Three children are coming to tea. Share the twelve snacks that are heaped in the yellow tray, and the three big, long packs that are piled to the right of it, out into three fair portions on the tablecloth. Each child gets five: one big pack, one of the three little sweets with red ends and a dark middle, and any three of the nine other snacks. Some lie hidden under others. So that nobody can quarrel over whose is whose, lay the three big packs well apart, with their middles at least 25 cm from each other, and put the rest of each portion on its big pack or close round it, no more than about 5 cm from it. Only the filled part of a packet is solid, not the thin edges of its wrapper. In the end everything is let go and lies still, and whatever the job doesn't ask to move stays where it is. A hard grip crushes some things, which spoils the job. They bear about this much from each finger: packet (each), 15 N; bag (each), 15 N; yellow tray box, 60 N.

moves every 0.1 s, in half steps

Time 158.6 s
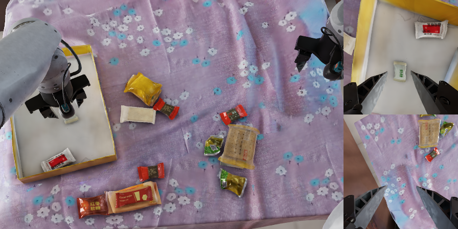C567 R578669344500600500406500534065e568541302 L434698338495600497414494450052e433591273

L496512505499508502500
L497510501
L496512499
L497516497
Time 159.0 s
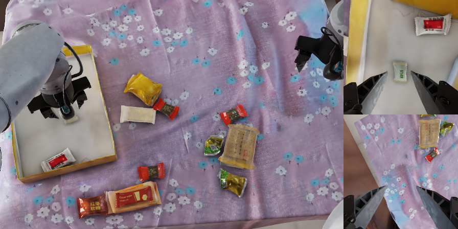C567 R578669344500600500406500534065e568541302 L434700338494600497413494452052e435593274

L497516497
L498514499498502499500
L498508499
hold
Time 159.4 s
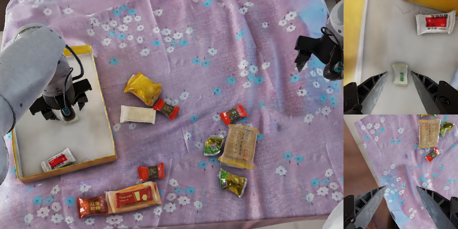C567 R578669344500600500406500534065e568541302 L434702338495600497412494452052e435595274

hold
hold
L498500499500500500495
L498500499500500500495
L498500499500500500491
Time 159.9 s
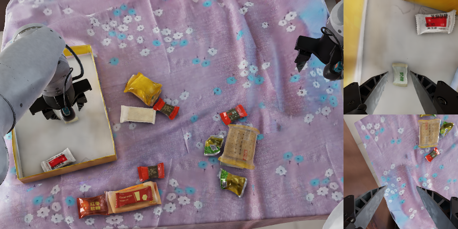C567 R578669344500600500406500534065e568541302 L434702338495600497412494453046e435595274

L498500499500500500491
L498500499500500500491
L498500499500500500491
L500500500500500500491
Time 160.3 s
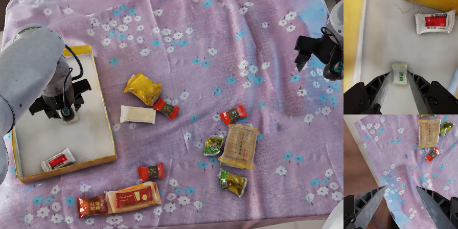C567 R578669344500600500406500534065e568541302 L434702338495600497412494453035e435595274

L500500500500500500491
L500500500500500500491
L500500500500500500491
L500500500500500500491
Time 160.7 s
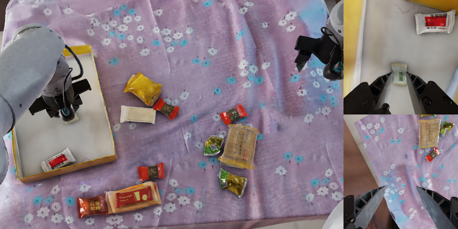C567 R578669344500600500406500534065e568541302 L434702338495600497412494452027e435595274

L500500500500500500495
L500500500500500500495
L503478499500500500495
L503456497500498500506
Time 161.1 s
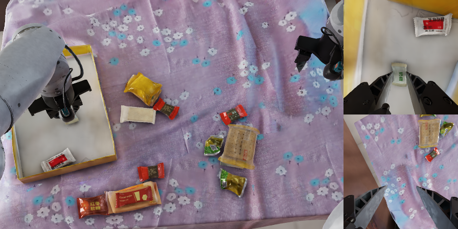C567 R578669344500600500406500534065e568541302 L434700337495600496412493453027e434592274

L532438481502492501500
L560434459502486501500
L572452450501488498500
L561470457503488499500
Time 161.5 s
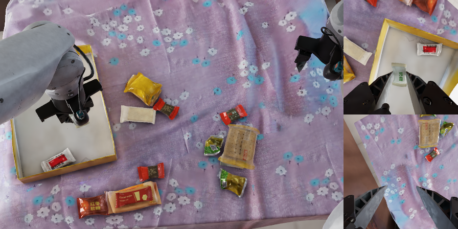C567 R578669344500600500406500534065e568541302 L444690329495600497417494444027e430580271

L558482458503486499500
L541486474501492498500
L539490471501490498500
L548492465502480501500
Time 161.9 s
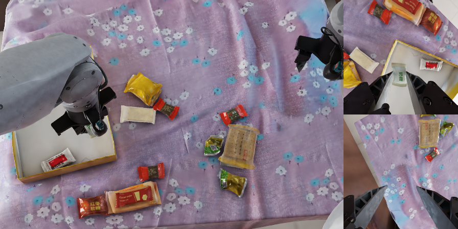C567 R578669344500600500406500534065e568541302 L452689323495600497422495438027e429576270

L558494458500482500500e493496496
L560494459501480498500e493502496
L563496456501476496500
L551498460501480498500
